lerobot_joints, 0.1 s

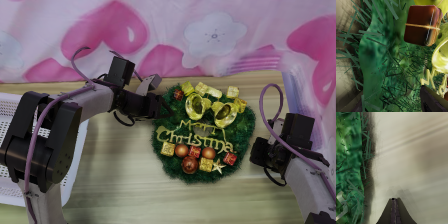R joints -15 82 33 -24 -7 3, 257 -277 35, 32 4 -95, -27 -95 -13, 0. L joints -16 122 68 -17 47 -14, 363 -3 30, 0 -76 -64, -18 -63 75, 49. Camera 57 -26 839, 36 1 -93, 4 -100 0
{"right_j1.pos": -15.2, "right_j2.pos": 82.1, "right_j3.pos": 33.0, "right_j4.pos": -23.8, "right_j5.pos": -7.1, "right_j6.pos": 3.1, "right_grip.pos": 0, "left_j1.pos": -16.0, "left_j2.pos": 122.2, "left_j3.pos": 68.4, "left_j4.pos": -17.5, "left_j5.pos": 47.2, "left_j6.pos": -13.8, "left_grip.pos": 55}

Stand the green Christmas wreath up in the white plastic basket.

{"right_j1.pos": -15.2, "right_j2.pos": 82.1, "right_j3.pos": 33.0, "right_j4.pos": -23.8, "right_j5.pos": -7.1, "right_j6.pos": 3.1, "right_grip.pos": 0, "left_j1.pos": -16.4, "left_j2.pos": 123.7, "left_j3.pos": 67.8, "left_j4.pos": -15.3, "left_j5.pos": 50.9, "left_j6.pos": -14.5, "left_grip.pos": 54}
